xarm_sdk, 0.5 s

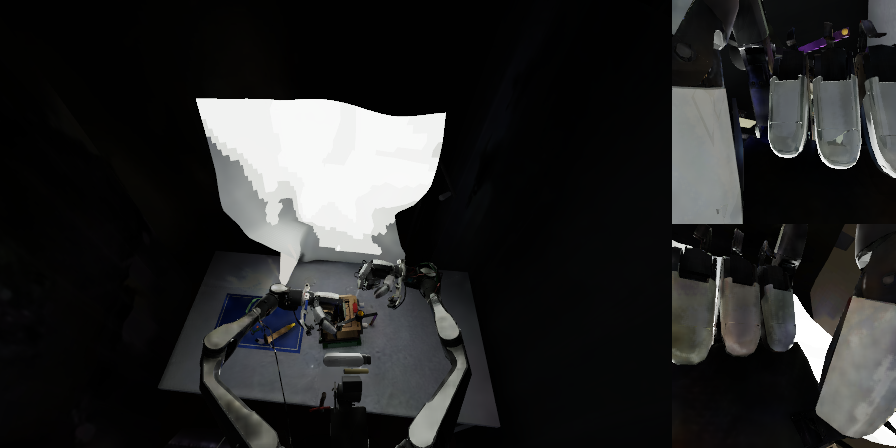R 430 -106 296, -63 46 63, -57 -82 4, 41, tips 43 105 71, 46 39 77, 26 76 6, 41 75 -7, 54 72 -21. L 316 1 250, -71 -40 57, 33 -92 -23, 3, tips 45 -85 64, 44 -55 66, 25 -71 7, 30 -78 -18, 50 -69 -22. Camera -42 23 1209, 64 -3 -77, -3 -100 1
right.set_servo_cartesian([429.7, -105.6, 296.1, 3.2, 50.8, 147.8])
right.set_gripper_position(364)
right.move_thumb(42.8, 105.4, 70.5)
right.move_index(46.4, 38.6, 77.0)
right.move_middle(26.0, 75.7, 6.5)
right.move_ring(40.7, 74.6, -7.5)
right.move_little(54.3, 72.2, -21.3)
left.set_servo_cartesian([315.6, 1.3, 250.3, -22.1, 51.8, -178.0])
left.set_gripper_position(31)
left.move_thumb(45.5, -85.1, 63.9)
left.move_index(44.0, -54.7, 65.5)
left.move_middle(25.4, -71.1, 6.7)
left.move_ring(29.9, -77.8, -17.6)
left.move_little(50.4, -68.9, -21.7)

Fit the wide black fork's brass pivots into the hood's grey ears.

right.set_servo_cartesian([429.7, -105.6, 296.0, 3.3, 50.8, 147.9])
right.set_gripper_position(415)
right.move_thumb(42.9, 104.5, 70.4)
left.set_servo_cartesian([333.7, -4.1, 258.3, -22.5, 46.2, -174.9])
left.set_gripper_position(0)
left.move_thumb(45.5, -85.2, 64.0)
left.move_index(44.0, -54.5, 65.6)
left.move_ring(30.0, -77.8, -17.6)
